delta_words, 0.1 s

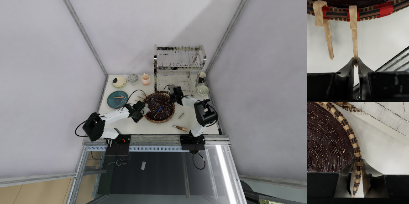R 162 924 565, -26 73 63, 90 -4 43, 14. L -154 926 348, 20 97 15, 61 0 -80, 7. Camera 979, -2 87 50, 100 2 0

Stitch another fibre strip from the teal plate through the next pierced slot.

R right 6 down 12 near 9 tipnear 3 tipright 2 close 14 L left 4 down 2 near 5 tipnear 1 tipleft 1 close 7
